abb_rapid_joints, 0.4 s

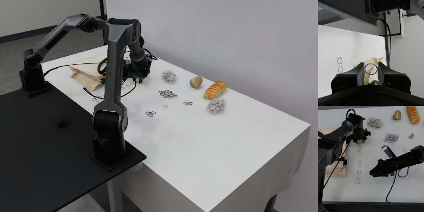R joints 28 120 -55 94 64 -46, 209 72 165, -26 89 -37, 9 41 91, 21. L joints -18 147 -113 9 61 -37, 475 186 16, 3 8 -100, -28 96 7, 32. Camera -383 -967 727, 56 64 -52, 75 -66 0
T_ROB_R: MoveAbsJ [27.6,120.2,-55.5,93.5,63.9,-45.6], vmax, fine, tool0;
T_ROB_R: g_MoveTo 21.3;
T_ROB_L: MoveAbsJ [-17.7,147.3,-113.4,8.6,60.5,-37.1], vmax, fine, tool0;
T_ROB_L: g_MoveTo 32.1;

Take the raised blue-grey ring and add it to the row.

T_ROB_R: g_MoveTo 16.8;
T_ROB_L: MoveAbsJ [-15.8,134.6,-102.6,-2.1,65.4,-40.0], vmax, fine, tool0;
T_ROB_L: g_MoveTo 45.5;
